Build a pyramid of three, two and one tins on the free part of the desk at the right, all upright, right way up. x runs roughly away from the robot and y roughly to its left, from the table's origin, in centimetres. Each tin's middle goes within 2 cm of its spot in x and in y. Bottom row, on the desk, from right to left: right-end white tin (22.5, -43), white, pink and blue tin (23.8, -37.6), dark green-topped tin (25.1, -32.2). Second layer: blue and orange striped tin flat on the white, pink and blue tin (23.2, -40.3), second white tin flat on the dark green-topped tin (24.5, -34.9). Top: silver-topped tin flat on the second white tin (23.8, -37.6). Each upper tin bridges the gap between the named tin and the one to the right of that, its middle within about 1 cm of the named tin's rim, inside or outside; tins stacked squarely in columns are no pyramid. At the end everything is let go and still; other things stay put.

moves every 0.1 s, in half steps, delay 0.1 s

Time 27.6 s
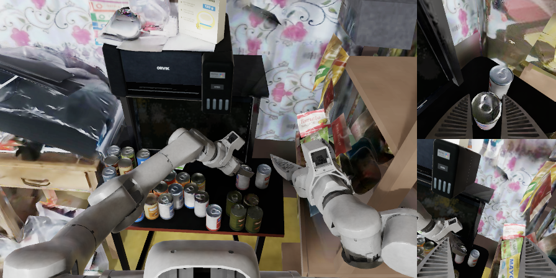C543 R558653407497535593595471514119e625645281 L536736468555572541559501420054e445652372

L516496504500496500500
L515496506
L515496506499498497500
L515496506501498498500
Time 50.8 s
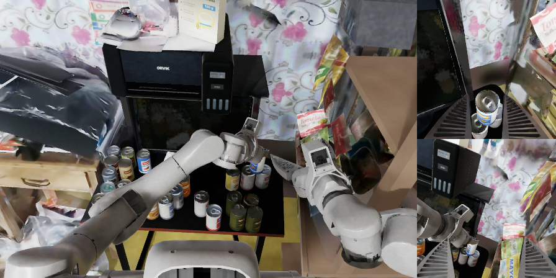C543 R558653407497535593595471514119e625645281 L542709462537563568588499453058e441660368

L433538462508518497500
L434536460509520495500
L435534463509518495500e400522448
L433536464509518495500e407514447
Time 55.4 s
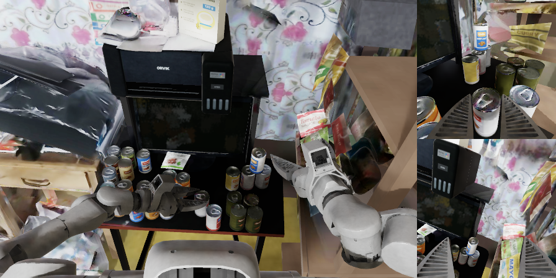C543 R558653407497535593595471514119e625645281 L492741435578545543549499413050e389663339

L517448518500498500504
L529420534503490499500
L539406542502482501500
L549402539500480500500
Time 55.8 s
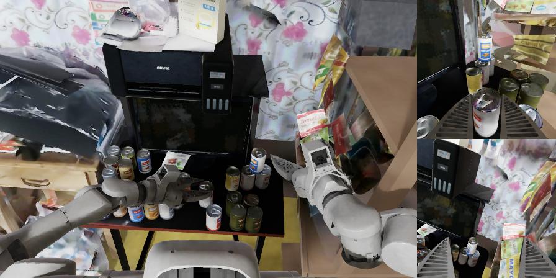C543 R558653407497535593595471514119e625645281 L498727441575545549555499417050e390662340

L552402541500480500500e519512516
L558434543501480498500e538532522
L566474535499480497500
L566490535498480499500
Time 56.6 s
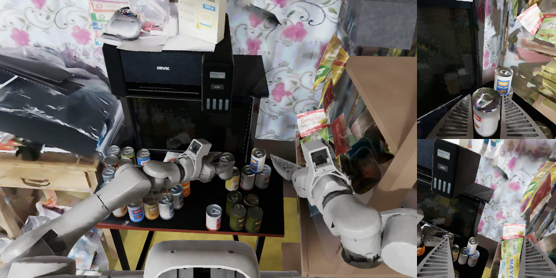C543 R558653407497535593595471514119e625645281 L517714455559545568576499435050e404670349

L538500528501488498500
L527500519501490498500e540520508
L522500515500492500500
L518504514500492500500
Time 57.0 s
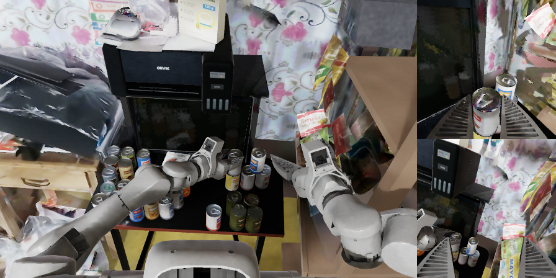C543 R558653407497535593595471514119e625645281 L523714459554544571580499440050e413673352

L516502513500494500500
L515500510500496500500
L511498511
L507500509500496500500
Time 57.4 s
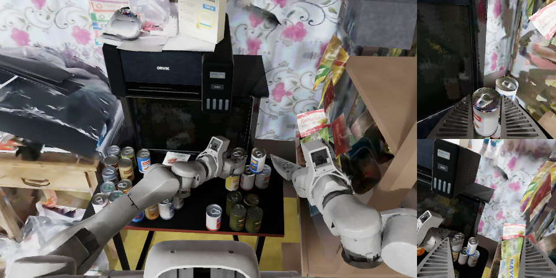C543 R558653407497535593595471514119e625645281 L526715461552544573582499443050e417674353

L507500509
L508500507500496500500
L507498509
L504498506
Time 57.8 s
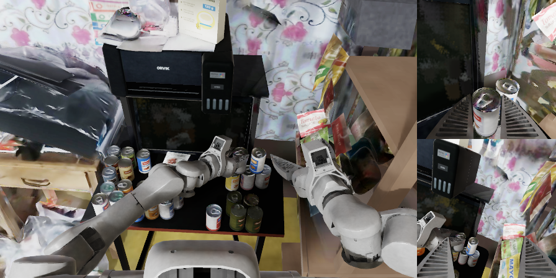C543 R558653407497535593595471514119e625645281 L528715463550545574583498445050e420675354

L500498504
hold
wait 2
L506508502
L511520505
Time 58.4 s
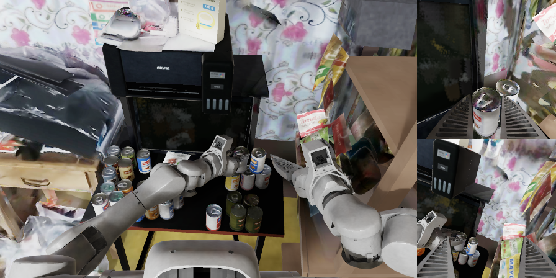C543 R558653407497535593595471514119e625645281 L528715463550545575584499445050e421675354

L508516501
L504508500
L502504501500498500514
L501504498500498500510
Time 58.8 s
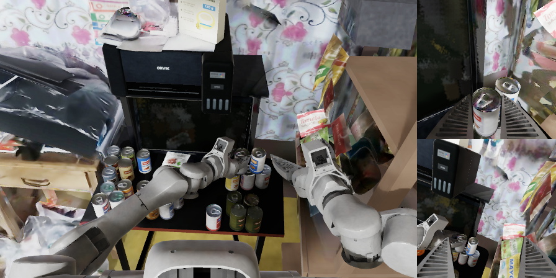C543 R558653407497535593595471514119e625645281 L530717464549544575584499446054e422675354

L499504497500500500505
L499504497
L499504497
L499504497
L491478485503500497500
L483448474509500495500
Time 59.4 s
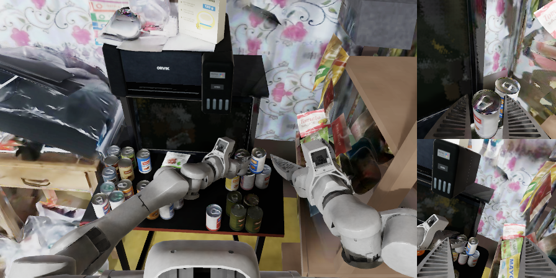C543 R558653407497535593595471514119e625645281 L530715463550543576584499445059e421676352

L471472456509498495500
L464510440506498496500
L459524436503496497500
L470516462
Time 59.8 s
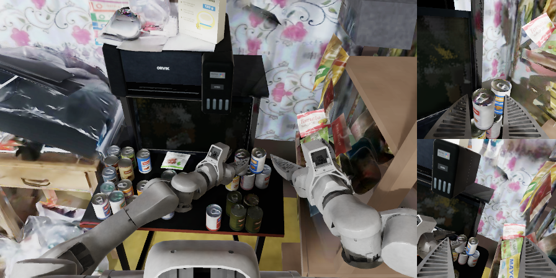C543 R558653407497535593595471514119e625645281 L524713452550537578584499447059e413680344

L473520461503498499500e476520453
L465520453506498496500e468522440
L466534434502498494500
L475524460
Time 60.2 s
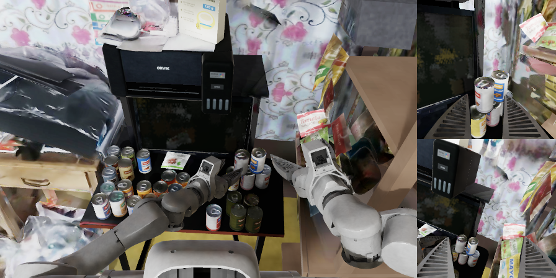C543 R558653407497535593595471514119e625645281 L519716444550534580585499447059e408683336

L474526463
L466528456504498500500
L462540444
L478532459
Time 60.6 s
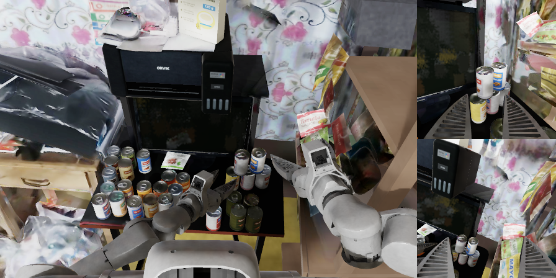C543 R558653407497535593595471514119e625645281 L514720436549531581586499448059e402685327

L478532463500498500500
L477532460
L477540456
L479530466500498500500e490504461
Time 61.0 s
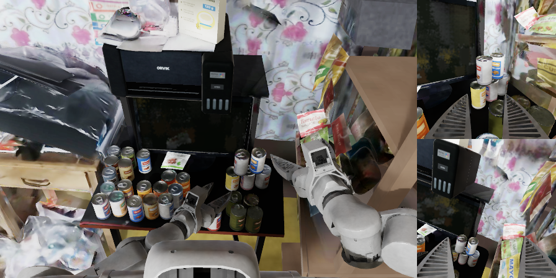C543 R558653407497535593595471514119e625645281 L509727427549531582586499449059e398685319

L486520477e495506470
L490518481
L492512484
L489514485
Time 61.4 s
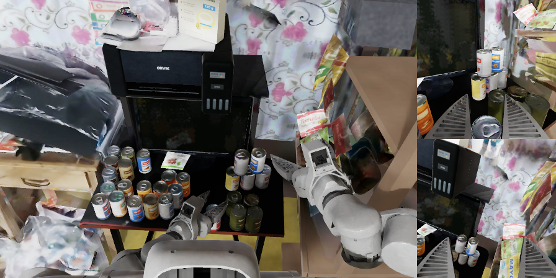C543 R558653407497535593595471514119e625645281 L507730423548530582586499449059e397685315

L490512487501498498500
L493510491
L494512489
L493510491
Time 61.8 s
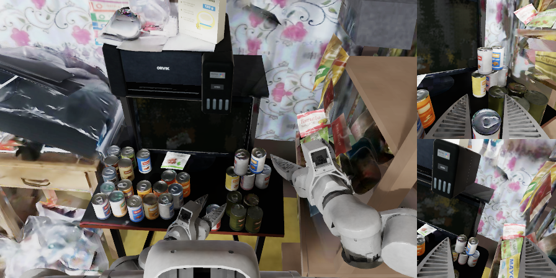C543 R558653407497535593595471514119e625645281 L506732421548529583587499450059e397685312

L493510491
L495510491
L496508494
L497506497
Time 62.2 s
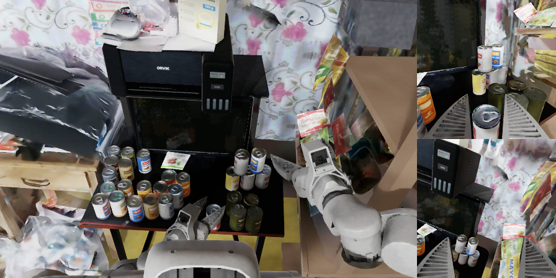C543 R558653407497535593595471514119e625645281 L505733419548529583587499450059e396685311

L498504499
L498504499
L498504499
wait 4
L498516499
L498530499
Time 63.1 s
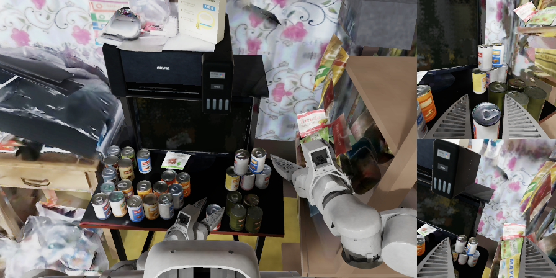C543 R558653407497535593595471514119e625645281 L504735419548530583587499450059e396686311

L501534498
L503532499
L504522502
L504510502
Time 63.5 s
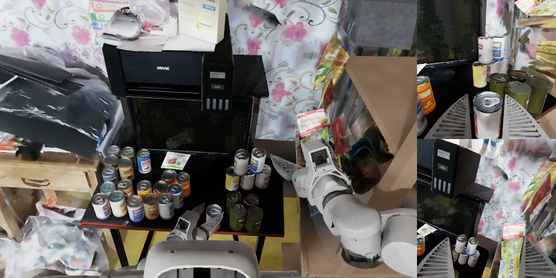C543 R558653407497535593595471514119e625645281 L504742419548530583587499450059e398687311

hold
L504498502
L504498502500500500494
L504496502500500500494
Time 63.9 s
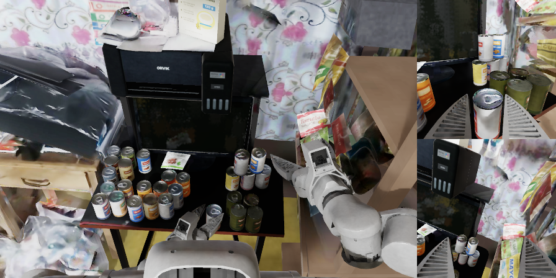C543 R558653407497535593595471514119e625645281 L504742419548530583587499450056e398687311

L502498501500500500488
L501498503500500500488
L499498502500500500488
L500498500500500500494
